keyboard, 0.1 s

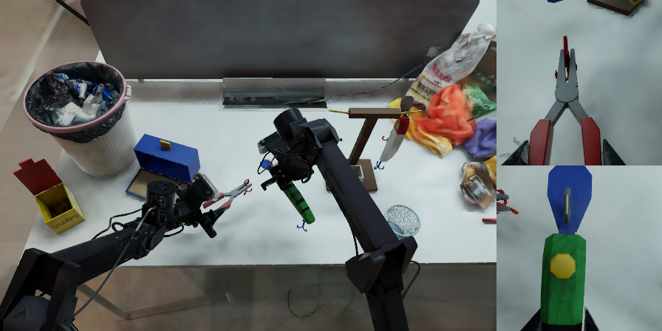R 100 717 448, -12 97 21, 85 -1 53, 24. L -76 773 415, 69 48 54, 62 -1 -79, 47. Camera 867, 1 82 57, 100 -1 0

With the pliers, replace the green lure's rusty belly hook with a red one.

R> x24 L> d14 w5 e1 x45
